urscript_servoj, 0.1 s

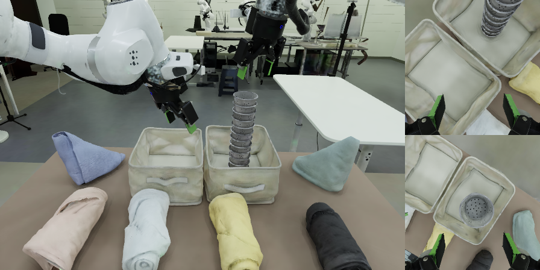R joints 11 9 13 -78 0 100 -9, 600 -146 373, 22 15 -96, 57 -82 0, 87. L joints -23 -2 -9 -114 -8 136 17, 537 48 241, 29 -30 -91, -71 -71 0, 86. Camera -103 -22 562, 88 2 -48, 3 -100 2
servoj([0.1933, 0.1529, 0.2242, -1.3668, 0.0047, 1.7507, -0.1612]) # right
rq_move(0) # right
servoj([-0.4033, -0.0283, -0.1538, -1.9978, -0.1319, 2.3722, 0.2999]) # left
rq_move(2) # left

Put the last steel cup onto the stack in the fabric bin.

servoj([0.1832, 0.1045, 0.2238, -1.4077, 0.0183, 1.7418, -0.1693]) # right
rq_move(0) # left
